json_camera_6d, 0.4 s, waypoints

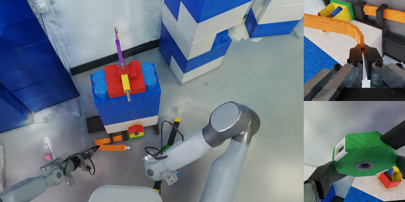R 71 252 1279, 17 3 99, -81 58 12, 82. L -283 240 1414, 54 -32 78, -77 18 61, 5. Camera 1570, 2 -40 -92
{"right": {"position": [0.071, 0.252, 1.279], "rotation": [0.565, 0.816, -0.119, -0.808, 0.577, 0.121], "gripper": 0.082}, "left": {"position": [-0.283, 0.240, 1.414], "rotation": [0.336, 0.929, 0.152, -0.770, 0.179, 0.612], "gripper": 0.005}}

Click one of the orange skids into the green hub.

{"right": {"position": [0.072, 0.252, 1.279], "rotation": [0.565, 0.816, -0.120, -0.808, 0.577, 0.121], "gripper": 0.070}, "left": {"position": [-0.148, 0.232, 1.392], "rotation": [0.256, 0.956, 0.147, -0.707, 0.081, 0.703], "gripper": 0.000}}
